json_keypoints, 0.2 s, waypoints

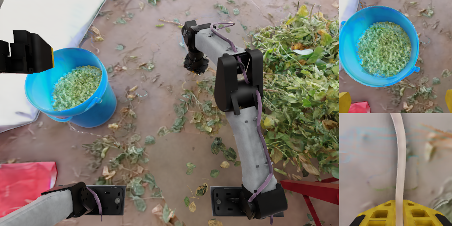R 524 -127 24, 13 -18 -98, -50 -86 9, 6. L 276 281 406, 47 0 -89, 0 -100 0, 94. Camera 79 -2 648, 35 0 -93, 1 -100 0
{"right": {"points": [508.8, -105.3, 141.5, 530.9, -115.2, 23.2, 517.6, -137.9, 25.6]}, "left": {"points": [220.3, 280.6, 511.8, 276.2, 223.3, 405.6, 276.1, 337.7, 405.4]}}

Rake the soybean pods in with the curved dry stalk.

{"right": {"points": [510.3, -108.5, 138.7, 530.2, -121.0, 20.7, 520.0, -138.1, 22.4]}}
